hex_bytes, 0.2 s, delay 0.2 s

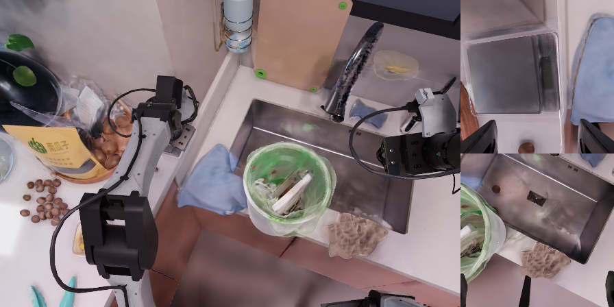R 325 527 265, -4 89 45, 99 -2 12, 98. L -171 728 427, -11 92 38, 89 26 -38, 57. Camera 842, -2 89 45, 100 2 0

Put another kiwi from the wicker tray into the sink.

8008008008008008000007916DF82185176E7926AE
